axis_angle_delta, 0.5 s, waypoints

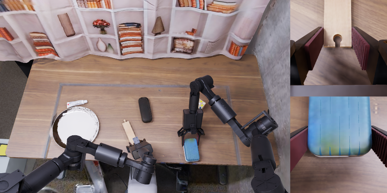R 366 -267 29, -50 -4 -86, -8 100 0, 73. L 366 35 26, 45 21 -87, 42 -91 0, 39. Camera -41 -15 1340, 47 0 -88, 1 -100 1

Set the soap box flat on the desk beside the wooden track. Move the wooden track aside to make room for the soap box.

right position: 1.2 7.3 2.4; rotation: 0.00 0.00 -1.00 29.8; gripper: 6.5
left position: 0.5 7.2 1.8; rotation: -0.03 0.00 -1.00 15.1; gripper: 3.2
